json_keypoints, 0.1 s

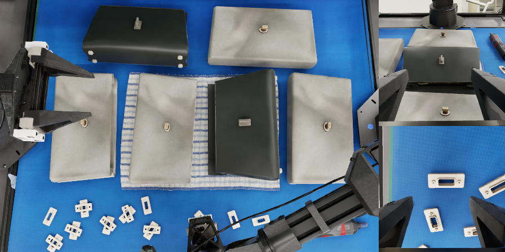R -268 -20 39, 2 -2 -100, 98 18 1, 53. L 0 184 273, 0 -99 -10, -100 0 2, 59. Camera -159 12 778, 21 1 -98, 1 -100 -1
{"right": {"points": [-269.8, -18.1, 159.3, -303.7, -27.1, 38.9, -231.7, -13.7, 39.9]}, "left": {"points": [-0.1, 303.6, 285.4, -39.4, 184.1, 273.6, 39.6, 184.4, 272.2]}}

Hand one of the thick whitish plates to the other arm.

{"right": {"points": [-265.5, -15.0, 158.5, -299.6, -23.5, 38.2, -228.1, -10.4, 38.9]}, "left": {"points": [-0.1, 303.6, 285.4, -39.3, 184.1, 273.7, 39.7, 184.4, 272.1]}}
